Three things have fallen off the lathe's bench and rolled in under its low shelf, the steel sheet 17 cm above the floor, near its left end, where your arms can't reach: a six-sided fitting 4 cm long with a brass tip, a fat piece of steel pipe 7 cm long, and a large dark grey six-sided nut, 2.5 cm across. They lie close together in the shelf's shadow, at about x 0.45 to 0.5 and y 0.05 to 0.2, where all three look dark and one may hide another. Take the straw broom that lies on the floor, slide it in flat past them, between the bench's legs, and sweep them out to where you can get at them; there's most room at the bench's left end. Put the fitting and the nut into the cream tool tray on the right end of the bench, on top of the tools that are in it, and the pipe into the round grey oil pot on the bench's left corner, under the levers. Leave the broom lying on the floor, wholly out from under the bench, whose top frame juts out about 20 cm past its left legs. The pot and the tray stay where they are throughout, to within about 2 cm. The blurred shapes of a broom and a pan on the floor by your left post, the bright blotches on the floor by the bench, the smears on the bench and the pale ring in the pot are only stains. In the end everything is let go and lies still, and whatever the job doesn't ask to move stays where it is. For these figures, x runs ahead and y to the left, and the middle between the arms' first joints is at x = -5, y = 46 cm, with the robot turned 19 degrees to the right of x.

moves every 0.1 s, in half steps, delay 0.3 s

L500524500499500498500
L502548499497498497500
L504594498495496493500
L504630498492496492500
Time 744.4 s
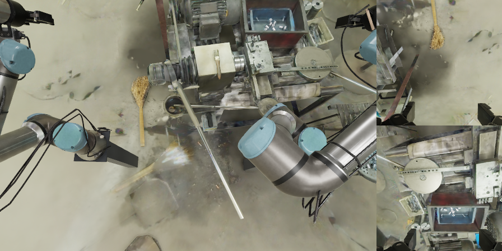C575 R640667385503586551400501504088 L364669394503587549400502503088

L506678498491494489500
L506712498488492486500
L506738498487490484500
L507756495484490483500
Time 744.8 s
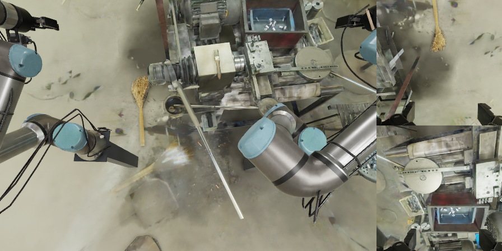C575 R640667385503586551400501504088 L365679394505588548400504502088

L507764495484490483500
L506768493484490483500
L506770493484490483500
L507770491484490483500
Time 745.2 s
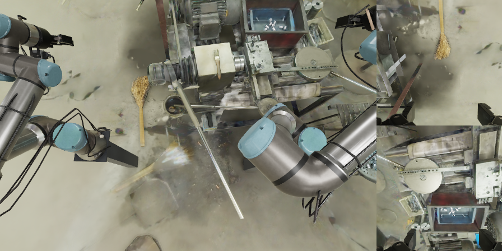C575 R640667385503586551400501504088 L366706395509590543401510498088

L506770489484490483500
L506768489484490483500
L506768489484490483500
L505768487484490483500
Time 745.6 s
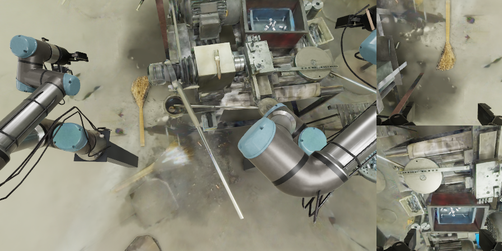C575 R640667385503586551400501504088 L367739395514592538402517493088

L505768487483490481500
L505768487483488481500
L505768487483488481500
L506770489484488483500
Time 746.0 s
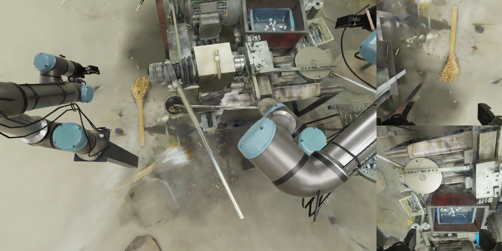C575 R640667385503586551400501504088 L368772395519593532404524488088

L506770489484490483500
L506772489484490483500
L506774489484490483500
L508774488484490483500
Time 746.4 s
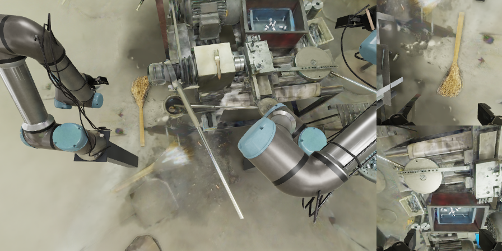C575 R640667385503586551400501504088 L369804394525593526406530482088

L509774490486490482500
L509772490486490482500
L507770491486490482500
L508766492484490483500
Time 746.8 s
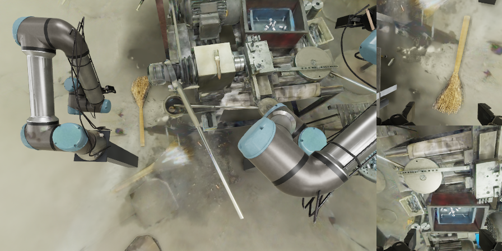C575 R640667385503586551400501504088 L370837394530593521410535476088

L506742493485490485500
L506718493486492486500
L504674494489492489500
L504636494492494490500
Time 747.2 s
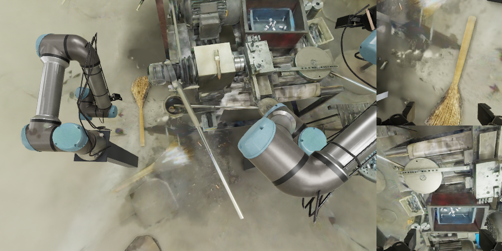C575 R640667385503586551400501504088 L371869393536592517413540470088

L503590497495496493500
L501556497
L501530497
L499516498
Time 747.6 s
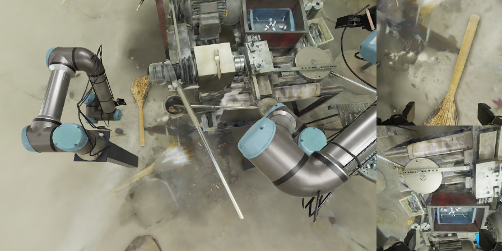C575 R640667385503586551400501504088 L371892393540590514417543465088

L499508498
L499504498
hold
hold
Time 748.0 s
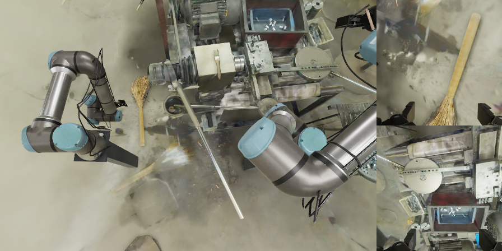C575 R640667385503586551400501504088 L371897392542590513417544464088

hold
hold
L506518493498504501487
L514536486497506503487
L526570474492512508487
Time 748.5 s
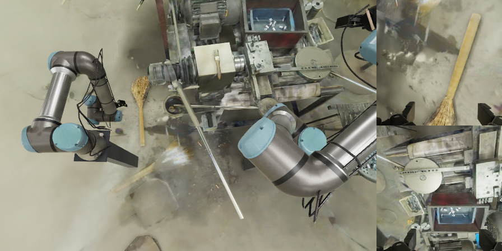C575 R640667385503586551400501504088 L371897392542590513417544464088

L536600461490518508490
L548634448486524512500
L556660438484528513500
L562678431483532516500
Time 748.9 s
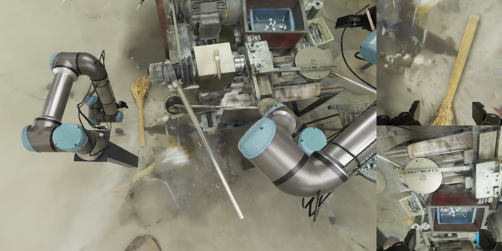C575 R640667385503586551400501504088 L373901391541591511416542466075

L566688425481534517500
L568692424481534517500
L567692422481534517500
L562676429483532516500
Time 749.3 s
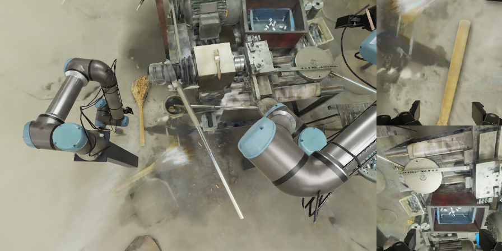C575 R640667385503586551400501504088 L379919384537593501411536473075

L556660436485528515500
L544628449488524512500
L535602459490518508500
L522566474494512507500
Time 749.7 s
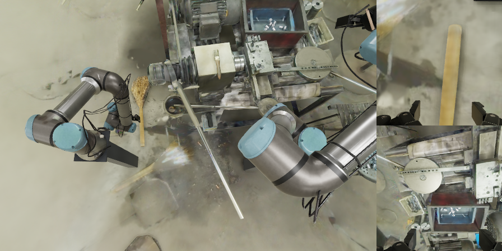C575 R640667385503586551400501504088 L387942375530595489405528483075

L513540484497508503500
L507522491
L503510497
L502504499
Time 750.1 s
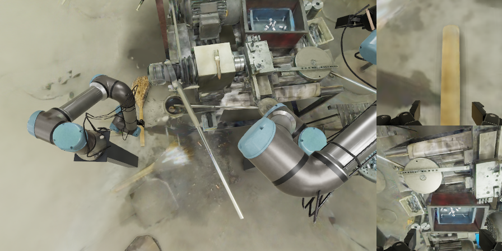C575 R640667385503586551400501504088 L392955370525595482403523490075

hold
hold
hold
hold
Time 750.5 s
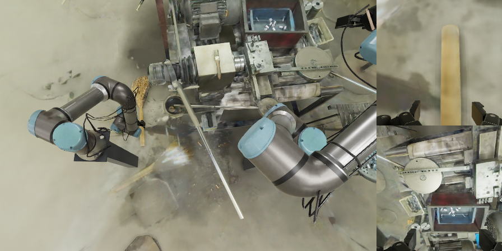C575 R640667385503586551400501504088 L392957369524595481403523491075

hold
L502516480503498503500
L504532457507498506500
L507556434511496511500
L508576414515496515500
L508580421515496515500
L506580430515496515500
L502560454511496511500
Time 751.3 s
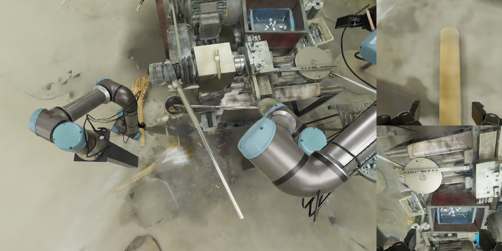C575 R640667385503586551400501504088 L393961364522596484402520491075

L501540471507498506500
L500522485
L500510494
L501504497
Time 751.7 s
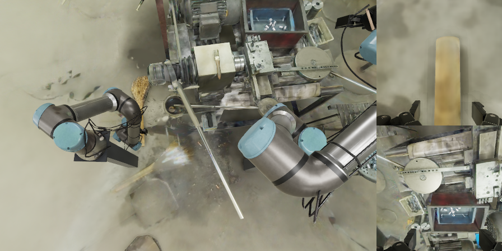C575 R640667385503586551400501504088 L394970356516598490402515491075

hold
hold
hold
hold
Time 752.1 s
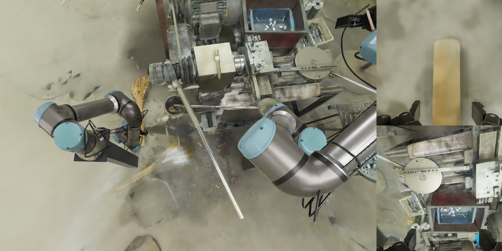C575 R640667385503586551400501504088 L394972355515598491401514491075

hold
L500500500500500500460
L500500500500500500460
L500500500500500500460
hold
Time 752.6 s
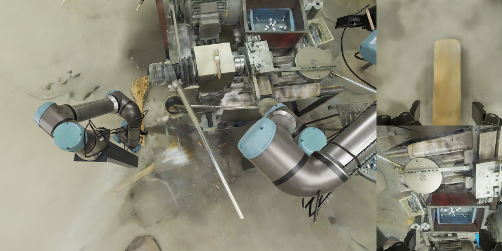C575 R640667385503586551400501504088 L394972355515598491401514491075

L500500500500500500460
L500500500500500500460
L500500500500500500465
L500500500500500500465
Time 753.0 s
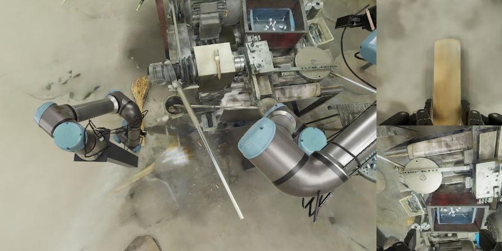C575 R640667385503586551400501504088 L394972355515598491401514491039

L500500500500500500465
hold
hold
hold
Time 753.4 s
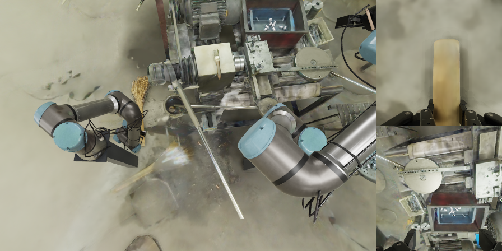C575 R640667385503586551400501504088 L394972355515598491401514491035

hold
L497498503500506500490
L495496504500510500490
L492490508500522500490
L492488512500530500490
L488488514500544500490
L484492513500554500490
L480494510500562500490
L479496507500566500490
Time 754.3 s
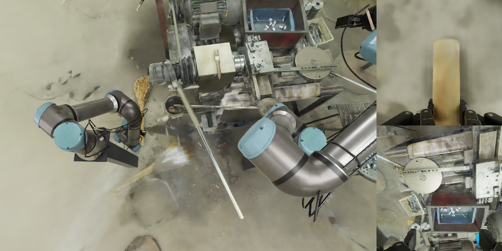C575 R640667385503586551400501504088 L393971355514598490401514498035

L480498498500568500490
L479498491500568500490
L485498480498568496490
L489498472494566492490
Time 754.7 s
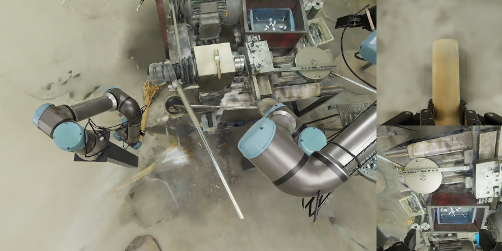C575 R640667385503586551400501504088 L391970356511598487403514522035

L498496464493564488490
L505494459489562485490
L517494456488558486490
L527494456488556486490
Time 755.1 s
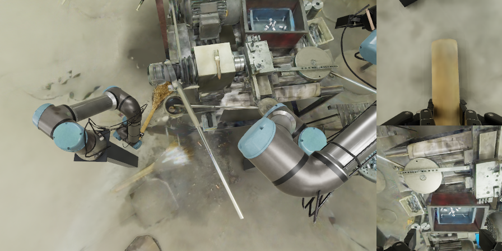C575 R640667385503586551400501504088 L389970354508598483414515548035

L545496457489554489490
L559496460492552492490
L579498465496546495490
L596498471497542497490
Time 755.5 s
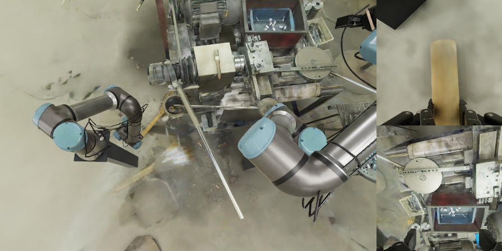C575 R640667385503586551400501504088 L390970349509597477429523567035

L620500481497536499490
L643500490500530500490
L666500503500522500490
L685500512500516500490
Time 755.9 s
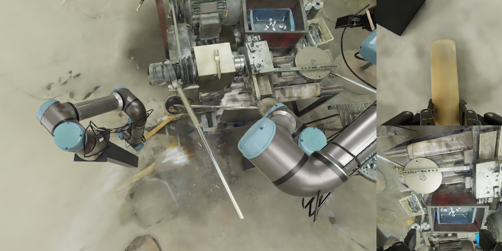C575 R640667385503586551400501504088 L398969345506596473445526579035

L699498521500510500490
L709498528500506500490
L715498534
L717498538
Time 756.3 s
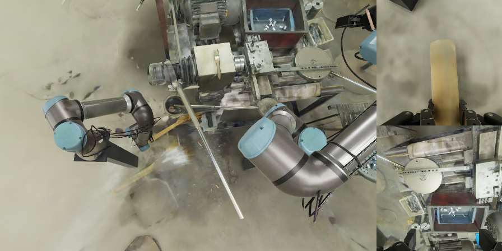C575 R640667385503586551400501504088 L417970345503596472453526584035

L719498542500498500490
L719498543499494498490
L716496547499490498490
L713496548499486498490
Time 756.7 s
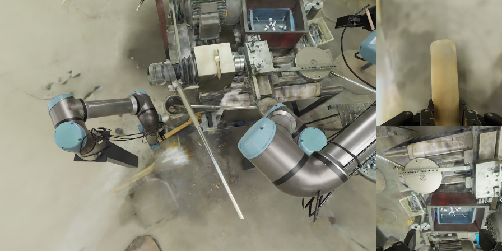C575 R640667385503586551400501504088 L442970349503596472455526585035

L689496548500482500490
L666498546500480500490
L631498539500480500490
L600498532500482500490
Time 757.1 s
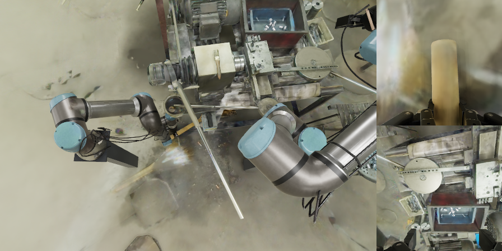C575 R640667385503586551400501504088 L468970355504596472452527583035

L565498521500488500490
L538498513500492500490
L520498507
L510500502
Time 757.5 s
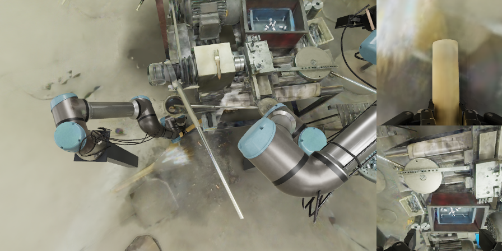C575 R640667385503586551400501504088 L485970360506596472445526579034

L504500500
hold
hold
hold
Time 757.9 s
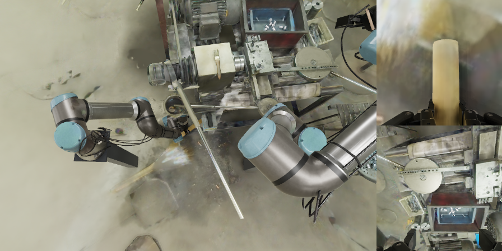C575 R640667385503586551400501504088 L489969361507596473443526578034

hold
L504500498498496501490
L509500496498492501490
L518500491497480499490
L525500487497468499490
L536500477499454498490
